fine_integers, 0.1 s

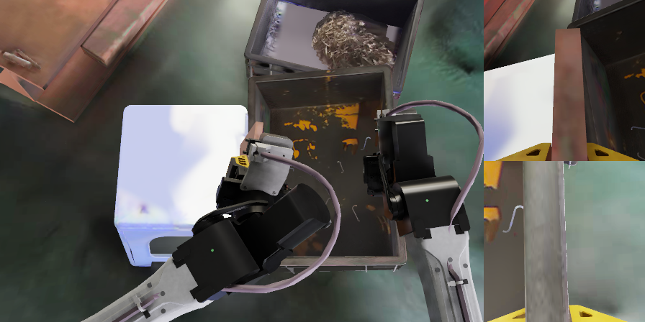R 308 -220 248, 51 -14 -85, -1 -99 16, 13. L 279 14 334, 85 6 -53, -9 -96 -25, 14. Camera 9 5 1102, 34 3 -94, 1 -100 -3
30847,-22029,24777,28775,455,7864,1295,27949,1371,33407,-25804,3086,-14220,1405

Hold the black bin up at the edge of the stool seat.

30857,-22016,24804,28773,453,7876,0,25058,3268,33086,-24853,3622,-14241,770
